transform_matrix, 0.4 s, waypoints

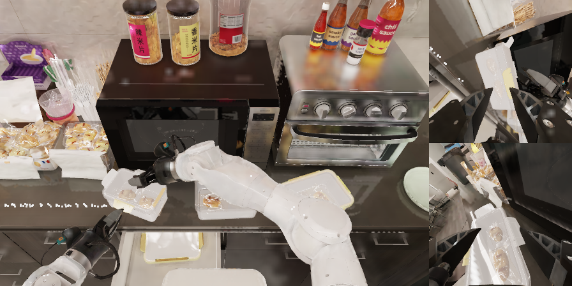R 527 231 94, 21 79 -57, 75 -51 -43, 76. L 412 276 59, 90 -34 -28, 16 -34 93, 32. Camera 0 3 854, 66 1 -75, 2 -100 1
right matrix: 0.630 0.748 0.211 0.527 0.335 -0.507 0.794 0.231 0.701 -0.429 -0.570 0.094; gripper: 0.076
left matrix: 0.406 0.158 0.900 0.412 0.879 -0.337 -0.338 0.276 0.250 0.928 -0.276 0.059; gripper: 0.032

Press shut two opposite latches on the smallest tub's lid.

right matrix: 0.632 0.746 0.209 0.513 0.337 -0.508 0.792 0.236 0.697 -0.431 -0.573 0.079
left matrix: 0.440 0.118 0.890 0.427 0.808 -0.484 -0.336 0.274 0.391 0.867 -0.308 0.051
